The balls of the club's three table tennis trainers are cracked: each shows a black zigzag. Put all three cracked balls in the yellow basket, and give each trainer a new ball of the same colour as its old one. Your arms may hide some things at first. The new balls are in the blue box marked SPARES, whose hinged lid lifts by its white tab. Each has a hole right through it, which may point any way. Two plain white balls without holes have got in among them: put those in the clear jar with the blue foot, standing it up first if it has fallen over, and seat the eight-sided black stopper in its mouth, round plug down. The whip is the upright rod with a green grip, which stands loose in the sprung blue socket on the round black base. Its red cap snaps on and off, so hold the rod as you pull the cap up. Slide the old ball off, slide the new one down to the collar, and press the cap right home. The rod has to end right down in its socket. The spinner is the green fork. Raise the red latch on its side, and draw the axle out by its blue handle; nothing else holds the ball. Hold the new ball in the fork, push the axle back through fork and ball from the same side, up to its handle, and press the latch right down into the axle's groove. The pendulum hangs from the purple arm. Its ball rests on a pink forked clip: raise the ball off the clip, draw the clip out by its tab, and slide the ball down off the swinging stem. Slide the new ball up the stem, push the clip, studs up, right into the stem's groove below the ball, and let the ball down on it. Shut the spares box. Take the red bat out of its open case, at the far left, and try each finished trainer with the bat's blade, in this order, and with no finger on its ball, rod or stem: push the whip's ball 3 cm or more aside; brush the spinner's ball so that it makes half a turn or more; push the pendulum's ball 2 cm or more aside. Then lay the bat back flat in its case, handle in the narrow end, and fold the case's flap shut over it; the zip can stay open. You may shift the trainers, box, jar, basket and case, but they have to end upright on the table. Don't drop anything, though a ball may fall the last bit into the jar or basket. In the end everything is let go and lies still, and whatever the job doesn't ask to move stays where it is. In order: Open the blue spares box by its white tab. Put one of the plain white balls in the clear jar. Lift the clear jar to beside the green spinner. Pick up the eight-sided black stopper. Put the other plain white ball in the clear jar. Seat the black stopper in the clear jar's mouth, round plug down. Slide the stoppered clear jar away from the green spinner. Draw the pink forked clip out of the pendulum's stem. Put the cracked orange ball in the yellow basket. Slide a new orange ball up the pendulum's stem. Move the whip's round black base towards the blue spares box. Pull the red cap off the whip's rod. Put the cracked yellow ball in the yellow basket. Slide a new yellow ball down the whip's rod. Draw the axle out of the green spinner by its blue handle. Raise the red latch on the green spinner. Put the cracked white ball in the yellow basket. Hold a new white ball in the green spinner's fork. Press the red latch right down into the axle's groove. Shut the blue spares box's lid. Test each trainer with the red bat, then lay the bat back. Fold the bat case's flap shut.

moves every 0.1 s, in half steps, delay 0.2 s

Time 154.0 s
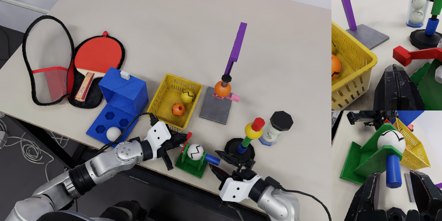C562 R529649303432531566531430564035e549632232 L517658322588524542543499410000e438645278

R496502500499500498465 L506498495
R496500500501500497479 L506498495
R498498501501500497486 L506498495
R498498501501500497486 L506498495
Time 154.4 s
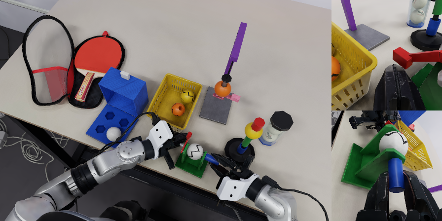C562 R529650303432531566531430565016e549632232 L517659322588524542543499410000e439645278

R500498500502500499486 L505498496
L504498498
hold
hold
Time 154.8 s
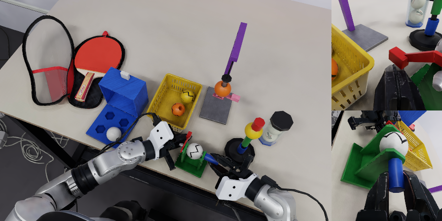C562 R528650303432532566530430564015e549632232 L518659321588524541543499410000e439645278

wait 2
L500490500
L500480500
L500466500
L499456503
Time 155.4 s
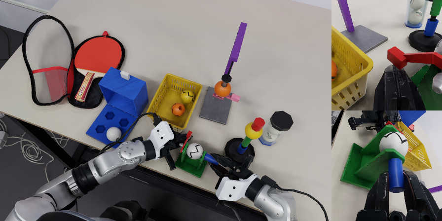C562 R528649303432531566530429564015e549632232 L518658321588524541542500409000e439645279

L495456504
L496456502
L482468499498502501500
L469478499
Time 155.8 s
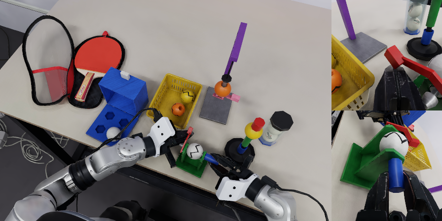C562 R528649303432531567530429564015e549632232 L518651321588524541542500409000e438644281

L462482498501506508500
L464486494500510515500
L477482493503518525500
L488478492503522531500
